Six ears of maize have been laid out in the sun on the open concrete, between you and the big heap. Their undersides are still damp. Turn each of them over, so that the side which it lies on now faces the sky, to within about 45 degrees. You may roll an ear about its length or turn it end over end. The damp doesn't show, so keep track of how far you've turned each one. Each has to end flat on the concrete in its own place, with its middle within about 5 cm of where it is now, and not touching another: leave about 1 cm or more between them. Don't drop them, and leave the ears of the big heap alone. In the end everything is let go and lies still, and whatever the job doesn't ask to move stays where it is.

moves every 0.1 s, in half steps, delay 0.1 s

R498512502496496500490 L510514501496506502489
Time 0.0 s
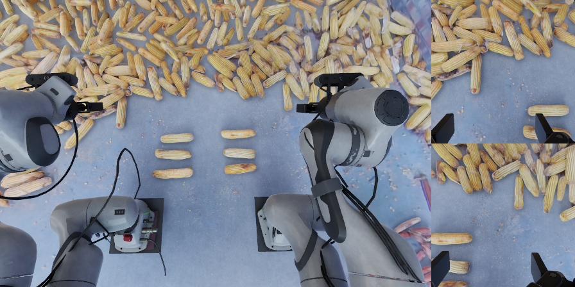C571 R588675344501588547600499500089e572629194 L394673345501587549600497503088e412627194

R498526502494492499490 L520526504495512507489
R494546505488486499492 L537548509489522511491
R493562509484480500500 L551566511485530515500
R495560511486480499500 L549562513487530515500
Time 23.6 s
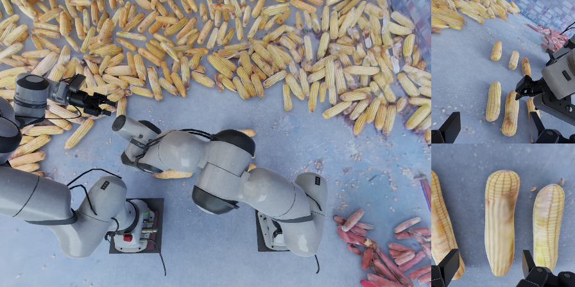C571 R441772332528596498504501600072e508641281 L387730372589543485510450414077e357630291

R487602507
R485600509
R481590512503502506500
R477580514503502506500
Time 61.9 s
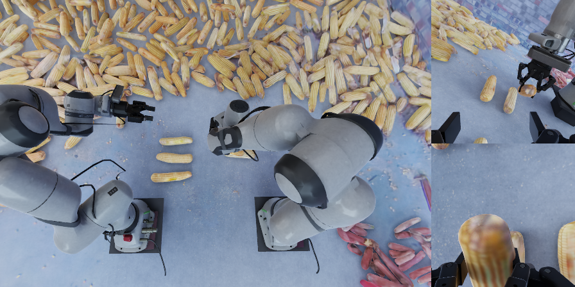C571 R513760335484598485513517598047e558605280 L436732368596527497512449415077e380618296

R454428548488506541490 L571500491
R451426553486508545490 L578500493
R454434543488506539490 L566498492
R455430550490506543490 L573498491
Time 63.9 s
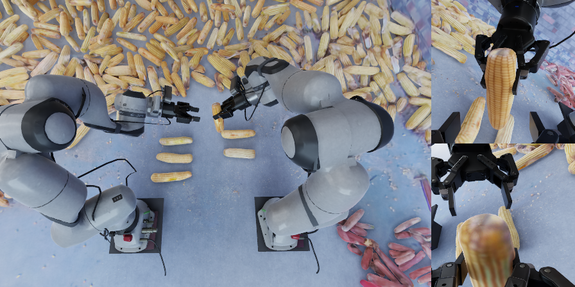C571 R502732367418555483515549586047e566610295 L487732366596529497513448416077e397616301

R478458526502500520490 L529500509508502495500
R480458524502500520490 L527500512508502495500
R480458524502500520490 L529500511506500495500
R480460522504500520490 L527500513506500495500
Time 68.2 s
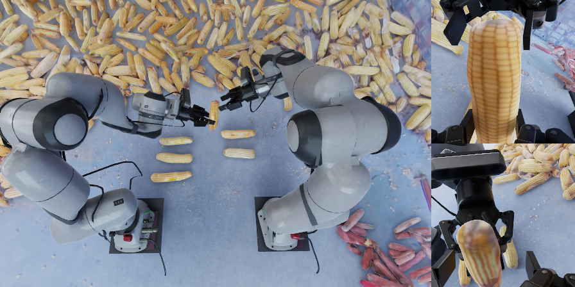C571 R510721374412545486511549586079e570610295 L501738361590544493515456411047e405616303

R596512495496494500500 L482520439505510550490
R596516495498492502500 L486526441505510550490
R590520496498492502500 L491528447504508546490
R592524497500490502500 L499532448506508546490
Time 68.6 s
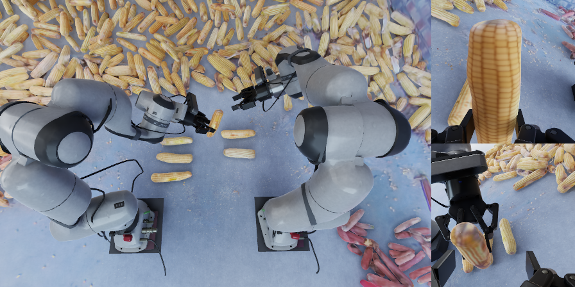C571 R524721373411544486511550586079e574611296 L502743352578562489517462409047e412611296

R594526497500490502500 L505536447506508546490
R586526498498490502500 L508534453506506542490
R588526500498490502500 L516538452506506544490
R592528499498488502500 L522544454508506545490
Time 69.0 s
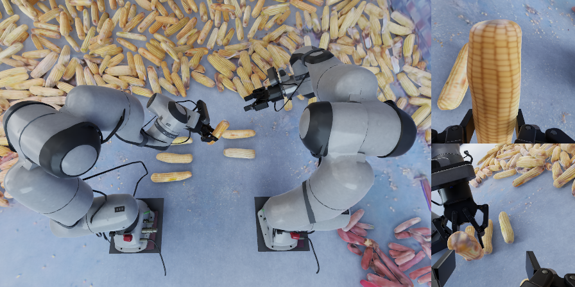C571 R537723373411543486510550586079e578612298 L505750343563576487519469407047e418610293

R582526500498488502500 L523540462508504539490
R584526500498490502500 L530544461508504539490
R584526500498490502500 L532552461508504541490
R576526499498490500500 L529548469508504537490
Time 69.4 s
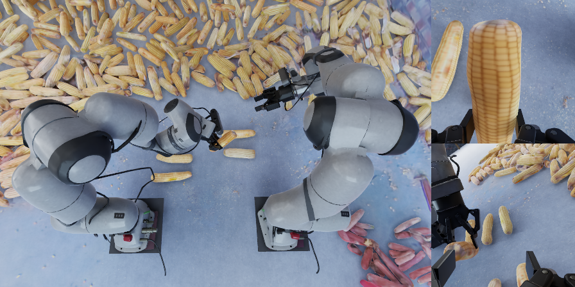C571 R549724374411542485509550586079e582614301 L510756335546588487519476405047e426611292

R576524499498488502500 L535550467508504537490
R578524499498488502500 L541550468510504539490
R568524498498488502500 L540544476509502535490
R570526497498490502500 L546546472509502535490
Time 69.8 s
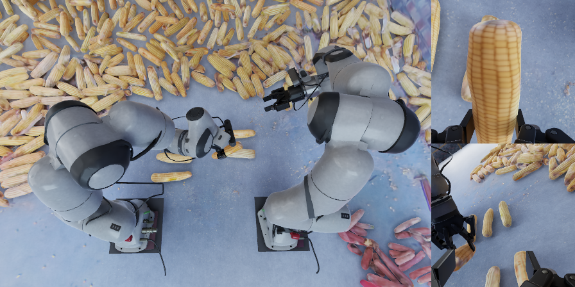C571 R559725374410541484508550586079e585617304 L515764327527596488517483403047e437614290

R570526497498490502500 L547550467510504537490
R562524496498490502500 L536544475507504535490
R562522496498490502500 L538548472508504539490
R564522496498490500500 L537550470508506545490
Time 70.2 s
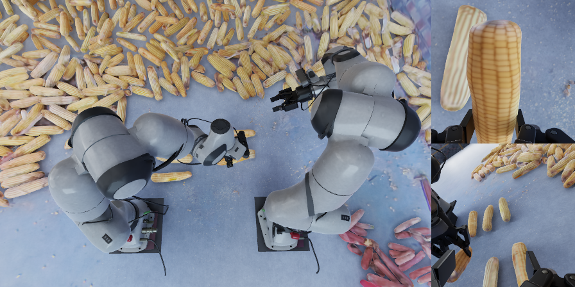C571 R568727374410541484507550586079e589620307 L522771319510599491515489402047e449618286

R552520495498490500500 L527540483508504537490
R550520495498490500500 L529544485510506541490
R550520495498490502500 L525548488512506545490
R548520496498490502500 L520554496512506543490
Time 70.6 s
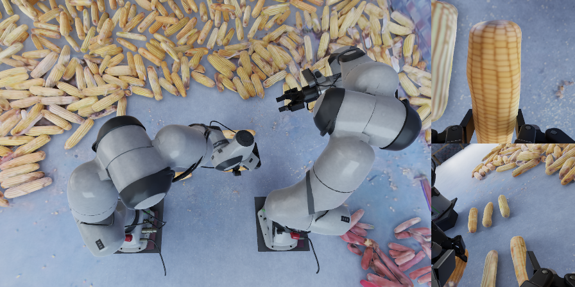C571 R574727375410541483506550587079e591622309 L526777311490599493511494401047e459624283

R546520494498490502500 L520558502512504537490
R538520494498490500500 L517558514510502525490
R529518493498490500500 L511556527509500515490
R520516494496490500500 L503546534507498509490
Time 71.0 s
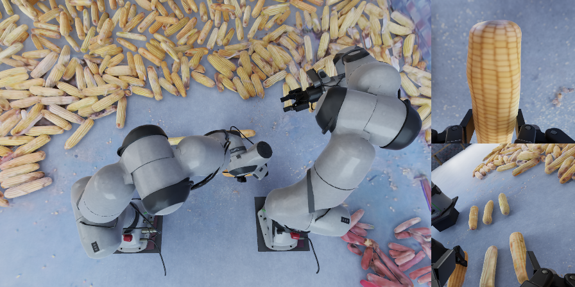C571 R579728375410540483506549587079e593624310 L529785307477597496508497400047e468632281

R515516493496490500500 L497536534507496507490
R513516491496490500500 L497526532507496505490
R511516491498492500500 L499520528507498505490
R511514491498492500500 L498520526506498503490
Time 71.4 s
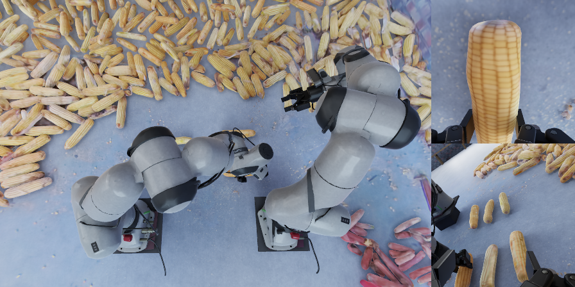C571 R579728375410540482505550587079e594624311 L529789308476597495509497400047e471636282

R511514491498492500500 L498524526508498503490
R509512493498494500500 L498524526508498503490
R508510497 L498526526508498503490
R504506500 L498524526506498503525
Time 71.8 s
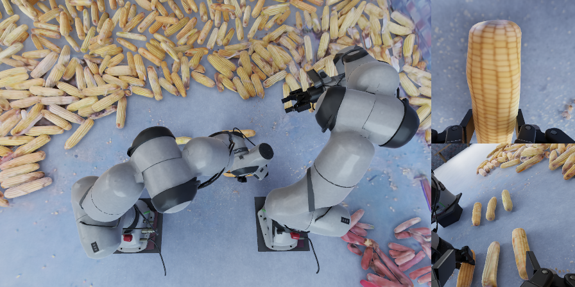C571 R581730374411540479503551586079e594626312 L529789308475597495508497400047e471637282

L498522526506498503525
L498520526506498503525
L498514526506498503519
L504480526508498503509
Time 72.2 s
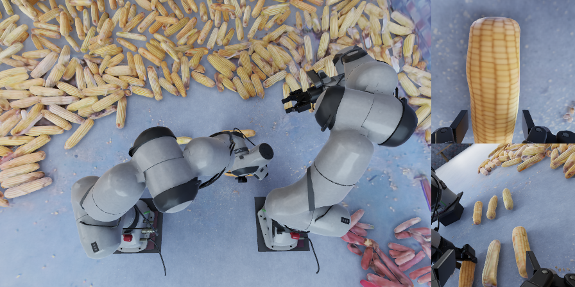C571 R581730374411540479502551586079e595627313 L530791308475597495509497400072e471637282

L511446527508498503500
L517418527506498503500
L506424522506498503500
L500414522506498503506
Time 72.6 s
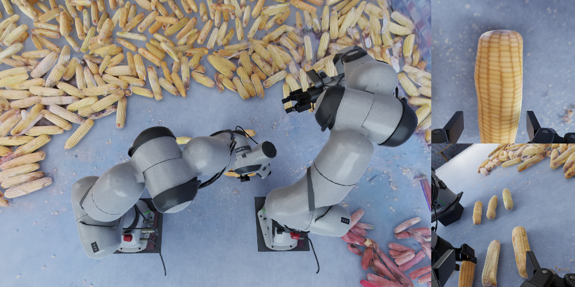C571 R581730374411540479502551586079e595627313 L534785310476597496509498400071e470635282

L492408525505500506506
L488418523505500506505
L496424545505506506500
L504432566505510506500
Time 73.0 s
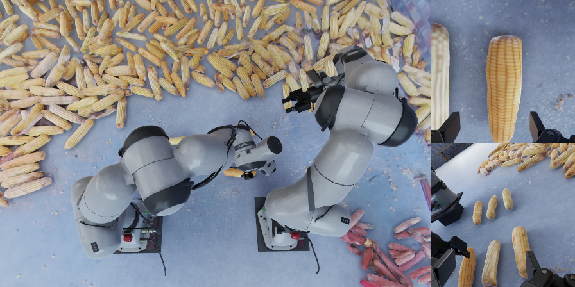C571 R581730374411540479502551586079e595627313 L536774312476597497509499400078e467631281

L505446572503512506500
L510456583503514506500
L510464583503516506500
L511472579503516506500
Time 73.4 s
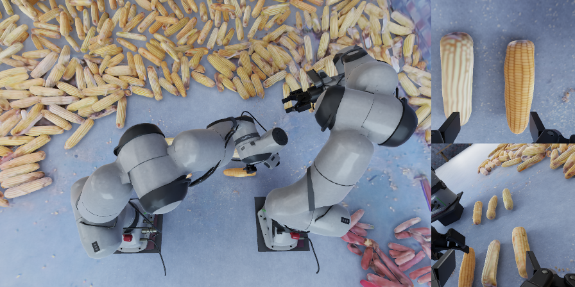C571 R581730374411540479502550586079e595626312 L539766320476597499503500400078e466630282

L511482571503514506500
L508490562503512506500
L505496556503510506500
L503498550503508506500
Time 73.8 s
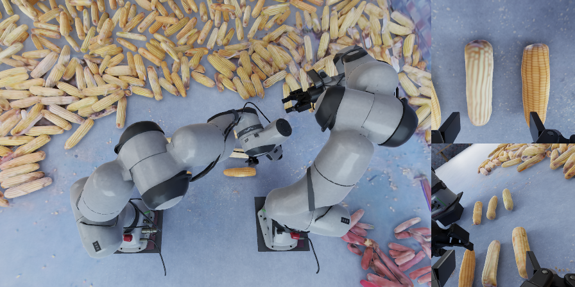C571 R581730374411540479502550586079e595626312 L541763327477597501498500400078e466631284

L500498546503506506500
L498498544503506506500
L496498543503506506500
L496498543503506506500
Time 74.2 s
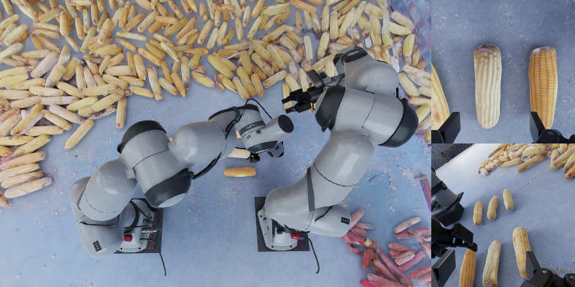C571 R581730374411540479502551586079e595626312 L543762330477597501496500400078e467633285

L494498541503506506500
L493498535503506506500
L491500531503504506500
L488500525503504508500
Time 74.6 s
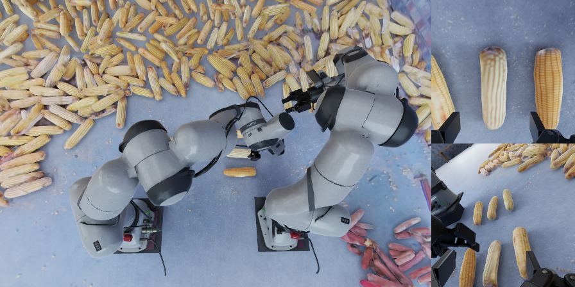C571 R581730374411540479502551586079e595626312 L544762332477597501494500400078e467634286

L486502523503502508500
L486502523503502506500
L486500523503502506500
L490500521
